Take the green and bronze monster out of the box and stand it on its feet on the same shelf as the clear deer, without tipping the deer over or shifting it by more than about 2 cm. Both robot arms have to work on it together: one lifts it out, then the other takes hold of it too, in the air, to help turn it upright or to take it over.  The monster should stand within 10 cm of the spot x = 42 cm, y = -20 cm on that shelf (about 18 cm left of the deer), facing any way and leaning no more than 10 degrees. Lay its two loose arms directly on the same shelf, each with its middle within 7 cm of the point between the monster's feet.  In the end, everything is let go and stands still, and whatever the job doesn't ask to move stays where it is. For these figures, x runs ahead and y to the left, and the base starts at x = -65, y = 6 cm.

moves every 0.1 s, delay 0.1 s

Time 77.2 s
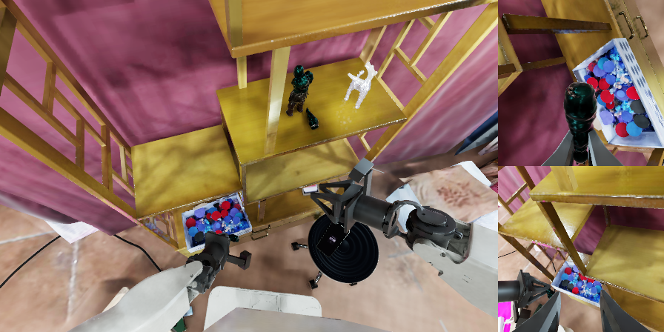C561 R536633305428546553568529567033e655601203 L480701295523576561482565426012e389623196 E506562

R489512492493496504500 L513468502505507500500
R486519489491495504500 L517460502507509500500
R490511494494496503500 L512470503505506500500
R491509495494497503500 L510471504505505500500e494497504
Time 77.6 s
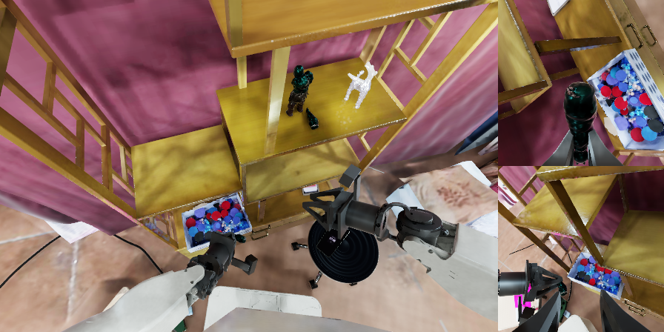C561 R532639301423547543562540567033e652605202 L486691293529572563476569432012e386621198 E506562

R490511493493496504500 L513467502505507500500e493496505
R488515491492495504500 L518461500506508499500
R491512494494496503500 L512471501504505499500
R491509495495496503500 L511472502505505499500
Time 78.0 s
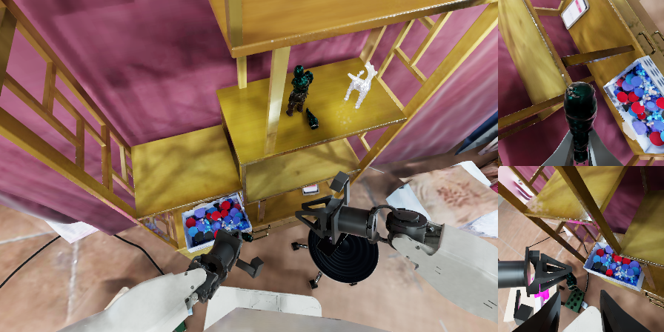C561 R528645297418547533556551566033e649609203 L492681293535569564471573438012e384620199 E506562

R489512494493496504500 L514467502506507499500
R487516493491495504500 L517461501506509500500
R490510494494497503500 L512470503505506500500
R489511494494496503500 L504483505503502500500
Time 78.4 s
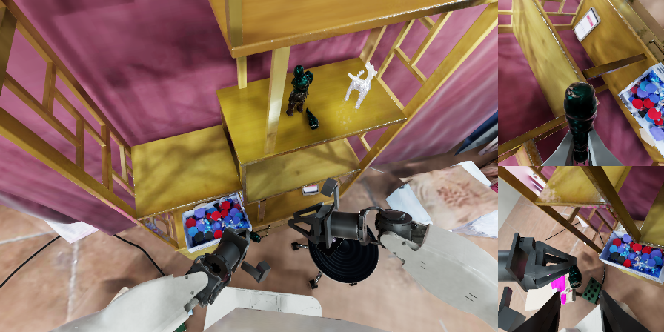C561 R524652293414546522548561563033e646612205 L497671292541565564466576445012e383619201 E506562

R488513492492495504500 L499493503
R488517493491495504500 L498495502
R490508496496497503500 L498495502
R493505498497498502500 L499495502
